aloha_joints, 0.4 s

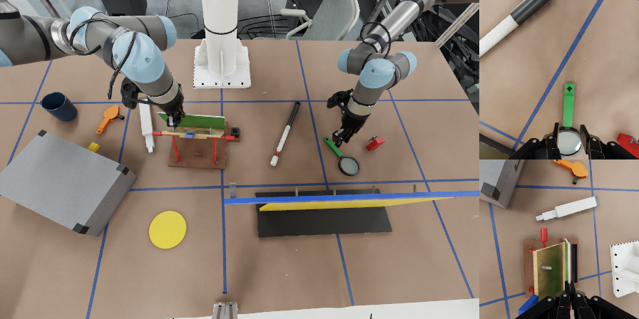R joints 43 -46 103 -119 132 148, 424 -130 221, -28 5 -96, -95 10 29, 4. L joints -42 -93 -106 -110 -107 92, 458 455 68, 18 10 -98, -48 88 0, 40. Camera 849 3 804, -41 7 -91, 6 100 5
[-0.737, -1.627, -1.844, -1.923, -1.859, 1.613, 0.46, 0.743, -0.808, 1.789, -2.084, 2.309, 2.577, 0.05]

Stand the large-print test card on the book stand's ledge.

[-0.737, -1.627, -1.844, -1.923, -1.859, 1.613, 0.45, 0.745, -0.805, 1.680, -2.048, 2.388, 2.527, 0.00]
